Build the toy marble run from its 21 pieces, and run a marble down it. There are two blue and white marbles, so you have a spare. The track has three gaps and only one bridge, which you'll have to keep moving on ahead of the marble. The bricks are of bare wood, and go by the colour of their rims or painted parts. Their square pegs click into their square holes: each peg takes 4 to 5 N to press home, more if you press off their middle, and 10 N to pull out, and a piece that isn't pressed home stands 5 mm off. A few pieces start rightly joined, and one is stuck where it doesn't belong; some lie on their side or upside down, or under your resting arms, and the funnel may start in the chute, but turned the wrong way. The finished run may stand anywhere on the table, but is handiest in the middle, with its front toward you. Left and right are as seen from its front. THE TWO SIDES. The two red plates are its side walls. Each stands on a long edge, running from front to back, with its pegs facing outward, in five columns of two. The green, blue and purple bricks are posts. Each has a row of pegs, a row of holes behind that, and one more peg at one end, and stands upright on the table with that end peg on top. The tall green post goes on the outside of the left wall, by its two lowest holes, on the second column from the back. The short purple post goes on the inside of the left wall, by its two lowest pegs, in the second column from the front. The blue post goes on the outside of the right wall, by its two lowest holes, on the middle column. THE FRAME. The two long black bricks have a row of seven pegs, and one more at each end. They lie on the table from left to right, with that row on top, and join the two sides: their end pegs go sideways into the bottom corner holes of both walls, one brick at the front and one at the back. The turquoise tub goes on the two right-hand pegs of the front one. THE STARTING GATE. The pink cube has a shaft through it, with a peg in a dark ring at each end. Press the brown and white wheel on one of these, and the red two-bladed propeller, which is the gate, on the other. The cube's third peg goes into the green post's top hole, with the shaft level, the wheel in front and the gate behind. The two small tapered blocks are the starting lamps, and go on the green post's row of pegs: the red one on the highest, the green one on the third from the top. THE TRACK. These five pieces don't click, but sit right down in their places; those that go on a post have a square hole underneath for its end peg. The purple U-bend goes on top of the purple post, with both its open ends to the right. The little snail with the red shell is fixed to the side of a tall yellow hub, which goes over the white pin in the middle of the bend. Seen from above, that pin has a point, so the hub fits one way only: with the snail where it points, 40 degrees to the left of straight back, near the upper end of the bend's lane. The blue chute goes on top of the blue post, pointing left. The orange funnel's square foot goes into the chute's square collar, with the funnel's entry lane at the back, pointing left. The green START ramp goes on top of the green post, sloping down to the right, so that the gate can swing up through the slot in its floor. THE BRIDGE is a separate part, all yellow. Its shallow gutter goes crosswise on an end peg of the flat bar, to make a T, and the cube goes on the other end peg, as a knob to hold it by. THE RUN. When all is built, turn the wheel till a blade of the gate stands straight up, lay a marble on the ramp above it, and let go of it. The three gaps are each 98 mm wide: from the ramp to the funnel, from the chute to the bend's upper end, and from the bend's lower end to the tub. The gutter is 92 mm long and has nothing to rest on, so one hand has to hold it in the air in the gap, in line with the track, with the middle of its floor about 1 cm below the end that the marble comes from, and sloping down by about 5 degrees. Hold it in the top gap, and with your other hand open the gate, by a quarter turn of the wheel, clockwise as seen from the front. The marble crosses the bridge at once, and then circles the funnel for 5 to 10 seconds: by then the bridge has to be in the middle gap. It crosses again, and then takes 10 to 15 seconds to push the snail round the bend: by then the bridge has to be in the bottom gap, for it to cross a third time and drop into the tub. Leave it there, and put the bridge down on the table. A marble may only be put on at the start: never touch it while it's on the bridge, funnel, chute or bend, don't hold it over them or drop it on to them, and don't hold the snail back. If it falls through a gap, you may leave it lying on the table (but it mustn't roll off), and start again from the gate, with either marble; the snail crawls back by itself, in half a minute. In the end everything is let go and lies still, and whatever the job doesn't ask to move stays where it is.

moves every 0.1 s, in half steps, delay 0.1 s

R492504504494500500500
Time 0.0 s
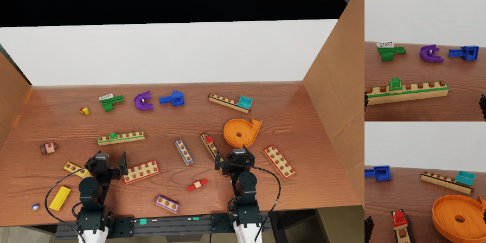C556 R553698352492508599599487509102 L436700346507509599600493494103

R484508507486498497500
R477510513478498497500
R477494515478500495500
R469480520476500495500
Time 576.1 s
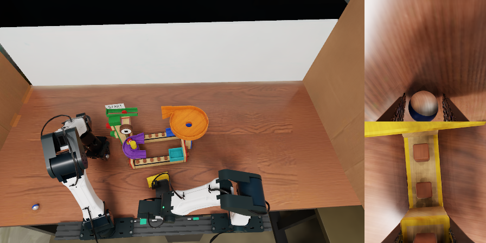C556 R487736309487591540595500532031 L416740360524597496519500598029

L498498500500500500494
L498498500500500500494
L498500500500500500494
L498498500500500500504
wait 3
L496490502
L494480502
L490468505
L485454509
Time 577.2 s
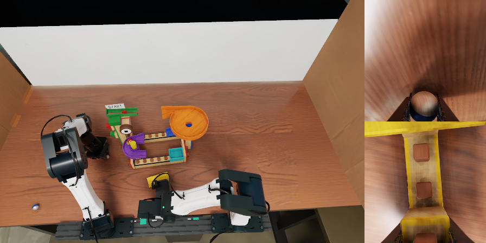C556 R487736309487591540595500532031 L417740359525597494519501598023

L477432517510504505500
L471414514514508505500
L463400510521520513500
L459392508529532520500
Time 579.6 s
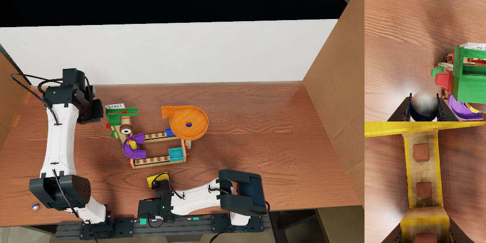C556 R487736309487591540595500532031 L424672370496592539598496519023

L550472529508504506500
L545478521508498504500
L525480513506496502500
L517484515506494502500
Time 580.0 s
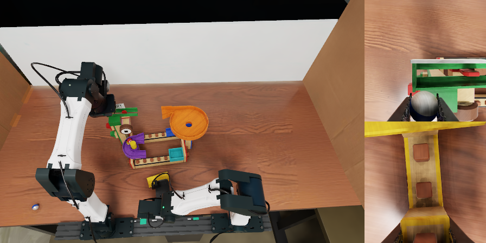C556 R487736309487591540595500532031 L433671375496592540599499513023

L513488517506494502500
L515492515506496502500
L511490515508496502500
L505486512510496503500
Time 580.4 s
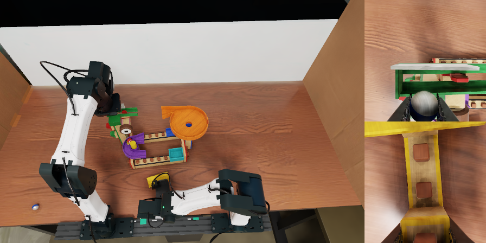C556 R487736309487591540595500532031 L437672377495592539599499515023

L501492510508498502500
L498500508
L498506504
L498508502
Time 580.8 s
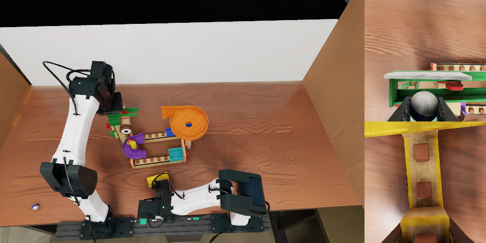C556 R487736309487591540595500532031 L438673379495591541599499515023

hold
L498494498
L498488498
L498486498
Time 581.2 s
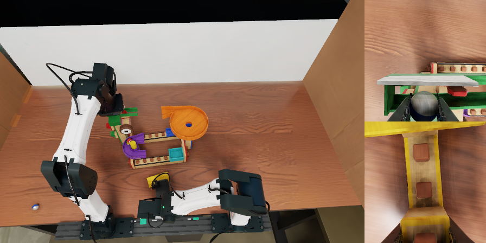C556 R487736309487591540595500532031 L438675380494591540599499515023

L498484498
L498484498
L498484498
L498484498
L498484498
L496484498506498502500
L496484498
L498486498
L498486498
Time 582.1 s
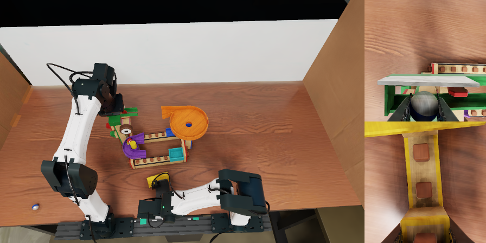C556 R487736309487591540595500532031 L437675380493591540599500516023

L498486498
L498486496
L498486496
L498492500
L498496504
L496500502
L496502500
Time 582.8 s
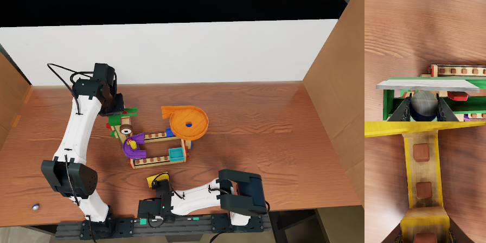C556 R487736309487591540595500532031 L437676380493591541599500516023

L496504500
L496502498
L496498498
L496492496
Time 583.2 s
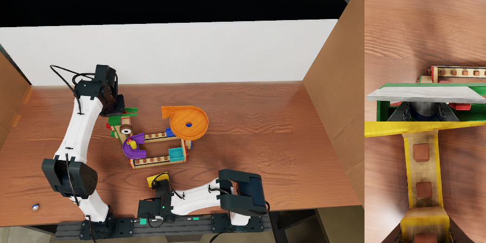C556 R487736309487591540595500532031 L438678381493591541599500516023

L496492494
L496492494
L496492494
L496492494
L496492494
L496492496
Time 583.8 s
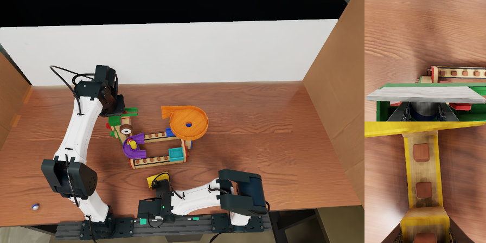C556 R487736309487591540595500532031 L437678381493591542599500516023

L496494498
L496494498
L496494498
L496494498
L496494498
L496494498
L498494498
L498496498
hold
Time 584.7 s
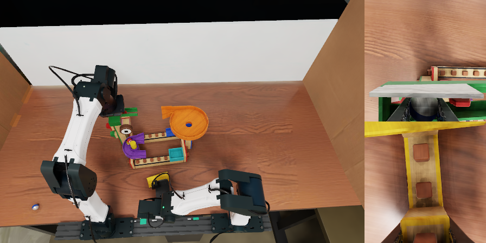C556 R487736309487591540595500532031 L437677381493590542599500516023

hold
hold
hold
L500500500500500500514
L500500500500500500509
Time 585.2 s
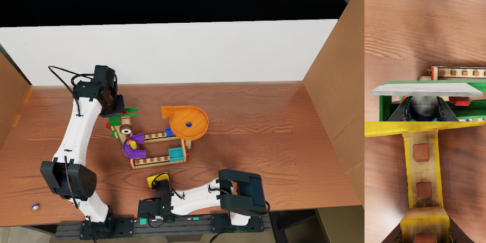C556 R487736309487591540595500532031 L437677381493590542599500516026

hold
hold
hold
hold
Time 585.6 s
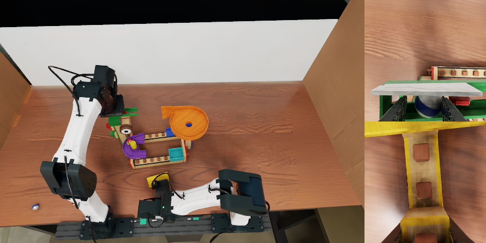C556 R487736309487591540595500532031 L437677381493590543599500516032

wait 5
L502492498
L502484496
L502470492
L503456490
L495454482511494491500
L492456473515488481500
